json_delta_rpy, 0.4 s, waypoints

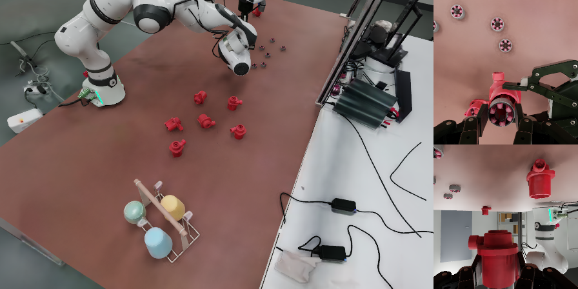R 459 69 174, -37 91 -18, -93 -38 -3, 49. L 456 78 219, 2 3 -100, 38 -93 -2, 35. Camera 853 -1126 859, -22 56 -80, 89 44 6

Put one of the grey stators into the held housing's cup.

{"right": {"position": {"x": -0.1, "y": -0.1, "z": -0.4}, "rotation": {"roll": -0.2, "pitch": -0.4, "yaw": 0.2}, "grip": 0.12}, "left": {"position": {"x": 2.6, "y": -2.1, "z": -7.6}, "rotation": {"roll": 0.4, "pitch": -0.1, "yaw": -0.1}, "grip": 0.00}}
